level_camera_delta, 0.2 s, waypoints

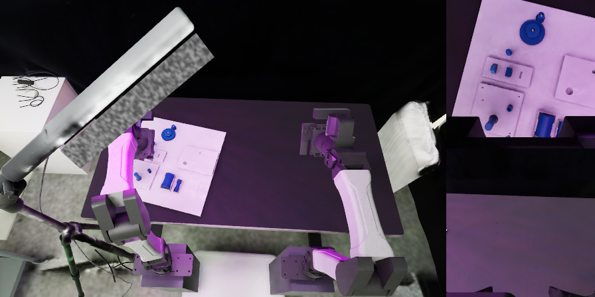R 282 759 440, 0 66 75, 100 0 -1, 73. L -286 849 445, 1 93 36, 100 -1 -1, 29. Camera 998, -2 87 50, 100 2 0

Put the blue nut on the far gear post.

R500501500500500500500 L493491478501499502499
